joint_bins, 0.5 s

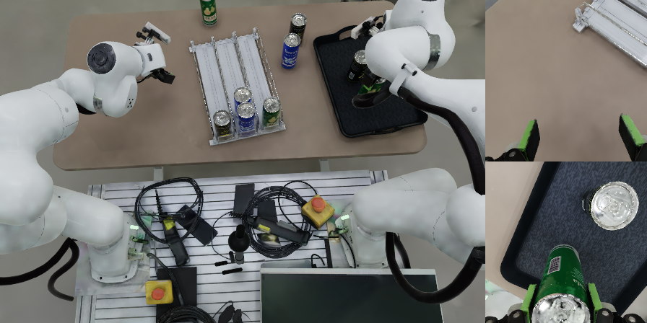R joints 14 -34 -13 -148 -8 113 -29, 365 -415 155, -1 0 -100, 61 -79 -1, 53. L joints -20 -17 0 -157 0 171 15, 475 236 100, 46 -17 -87, -54 -83 -12, 83. Camera -203 -13 1120, 33 0 -94, -5 -100 -1

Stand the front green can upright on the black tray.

127 134 124 120 126 143 125 39 128 128 128 128 128 128 128 254
